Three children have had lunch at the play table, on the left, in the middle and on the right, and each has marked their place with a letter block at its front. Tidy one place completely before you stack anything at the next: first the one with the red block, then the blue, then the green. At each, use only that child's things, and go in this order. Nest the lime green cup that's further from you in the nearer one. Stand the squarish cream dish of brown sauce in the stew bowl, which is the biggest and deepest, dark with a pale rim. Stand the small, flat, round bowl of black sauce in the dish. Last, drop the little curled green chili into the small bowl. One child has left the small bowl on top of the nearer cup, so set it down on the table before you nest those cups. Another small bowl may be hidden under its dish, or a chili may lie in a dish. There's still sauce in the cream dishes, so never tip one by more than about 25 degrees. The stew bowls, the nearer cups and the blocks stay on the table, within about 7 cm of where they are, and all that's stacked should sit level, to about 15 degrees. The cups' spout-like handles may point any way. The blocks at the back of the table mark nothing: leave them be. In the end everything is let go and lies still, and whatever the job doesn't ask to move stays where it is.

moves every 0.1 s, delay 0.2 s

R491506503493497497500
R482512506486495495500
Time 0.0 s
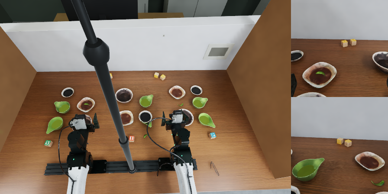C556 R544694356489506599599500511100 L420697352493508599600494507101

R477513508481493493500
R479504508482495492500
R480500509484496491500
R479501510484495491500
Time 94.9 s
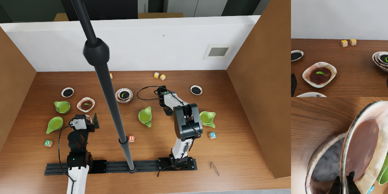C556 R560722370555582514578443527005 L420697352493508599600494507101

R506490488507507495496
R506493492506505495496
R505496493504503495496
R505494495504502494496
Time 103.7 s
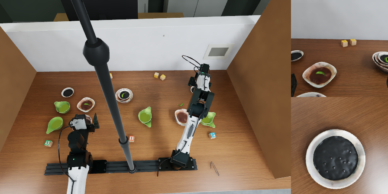C556 R606726424527588539589493454100 L420697352493508599600494507101

R503502510505500505500
R501503507504500505500
R500503507504499504500
R500503507504499504500
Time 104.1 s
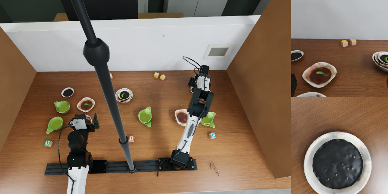C556 R606729425526588540588496453100 L420697352493508599600494507101

R499507504503499504500
R498507503502499505500
R498507501501499505500
R498507501501498505500
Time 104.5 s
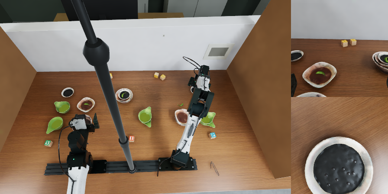C556 R607729427526587542588497452100 L420697352493508599600494507101

R498506501501498505500
R498505501501499504500
R498505501501499504500
R499504501501499503500
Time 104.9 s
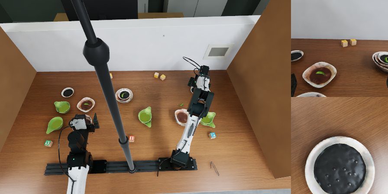C556 R607730427525587542588497453100 L420697352493508599600494507101

R499502500
hold
hold
hold
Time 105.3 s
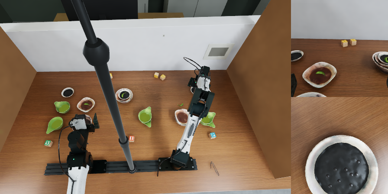C556 R606731427522588543588500453100 L420697352493508599600494507101

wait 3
R501498501
R501498501
R501506501
R501513502
R500519500
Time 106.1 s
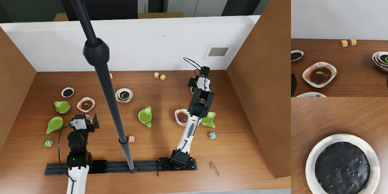C556 R606732427522587543588501453100 L420697352493508599600494507101

R500518498
R499518497
R500515498
R500515498
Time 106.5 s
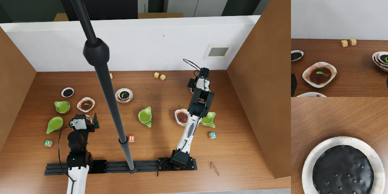C556 R606735427522587544588501453100 L420697352493508599600494507101

R500516498
R500517498
R500516498
R499514497
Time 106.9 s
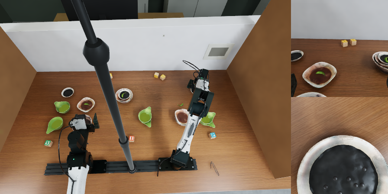C556 R607738428523587545588501453100 L420697352493508599600494507101

R499510497
R500508498
R500506499
R500506499
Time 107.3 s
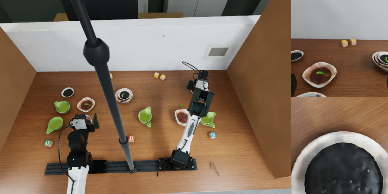C556 R606740427522587544588501453100 L420697352493508599600494507101

R500506499
R500505499
R500504499
R500502500
hold
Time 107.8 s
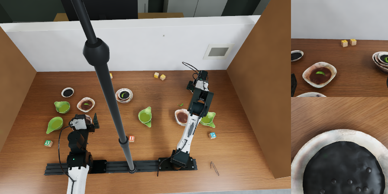C556 R606741427522587543588501453100 L420697352493508599600494507101

hold
hold
hold
R500499501500500500476
R500499501500500500476
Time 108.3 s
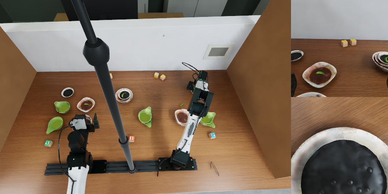C556 R606742427522588543588501453100 L420697352493508599600494507101

R500499501500500500487
R500499501500500500488
R500499501500500500488
R503475508505500498490
R506451514509500496490
R499437502508501497490
R491426489506502498490
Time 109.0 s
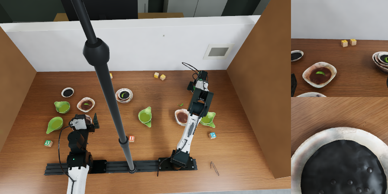C556 R606741427522588543588501453089 L420697352493508599600494507101

R485428477506503498490
R483436472507504497490
R480453468505504498490
R477470465504503498490
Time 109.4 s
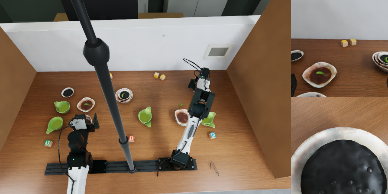C556 R604729422522587543587502452089 L420697352493508599600494507101

R477478464503504498490
R478480462503504497490
R486478476505503497490
R487478476505503497490
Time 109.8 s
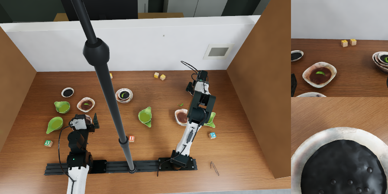C556 R596725410522588542586502449089 L420697352493508599600494507101

R485480472505504497490
R480482463504504497490
R485480476505503497490
R487481476505503497490
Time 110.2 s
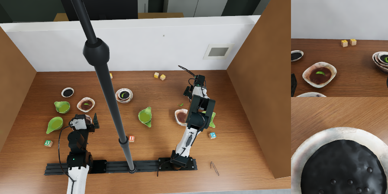C556 R591725400523588541585502447089 L420697352493508599600494507101

R486484471505504497490
R481487462503504497490
R486485475504503497490
R487485476505503497490
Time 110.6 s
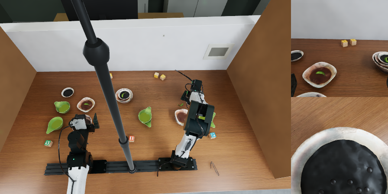C556 R585724390524588541583503445089 L420697352493508599600494507101

R486488471504504497490
R481490462503504497490
R488488474504504497490
R489490474504504497490
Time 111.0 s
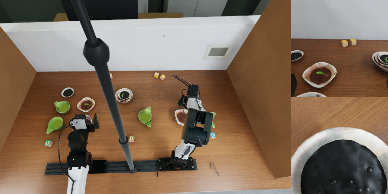C556 R579723381525588541582503443089 L420697352493508599600494507101

R489494472503504498490
R487495470502504498490
R490494474502504498490
R493494480503504497490
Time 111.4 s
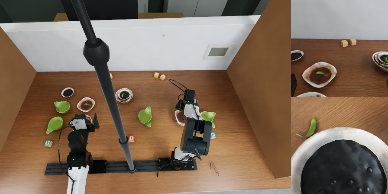C556 R574723372526587541581503442089 L420697352493508599600494507101

R497499485501503497490
R499503489500502497490
R500505491
R500503493
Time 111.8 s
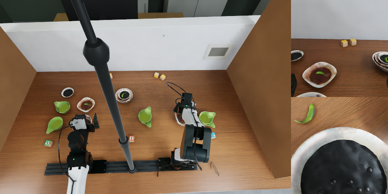C556 R571723367527587541580503440089 L420697352493508599600494507101

R501503495500501498490
R501504497
R501507496500501498490
R501509495499501498490
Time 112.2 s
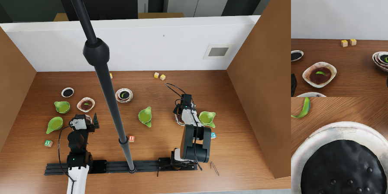C556 R571725366527588539579503439089 L420697352493508599600494507101

R501506494
R501503496
R501500497
R501500497
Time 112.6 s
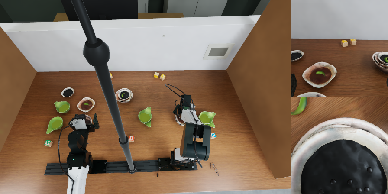C556 R571727366527589538579502439089 L420697352493508599600494507101

R501500496
R501500496
R501499497
R501497499
R501495501
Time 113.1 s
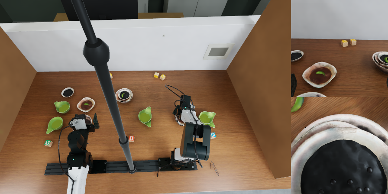C556 R571728365528589537579501439089 L420697352493508599600494507101

R501496501
R500497501
hold
hold
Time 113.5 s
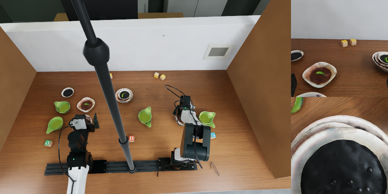C556 R571728365529588538579500438089 L420697352493508599600494507101

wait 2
R499503500
R499506500
R498508500
R498511499
